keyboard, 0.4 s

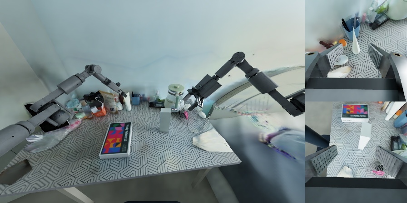R 199 375 486, -57 82 -3, -7 -2 100, 81. L -248 466 749, 38 82 43, 74 0 -67, 59. Base. Camera 650, 0 58 81, 100 0 0

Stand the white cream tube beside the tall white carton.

L> d8 f19 w9
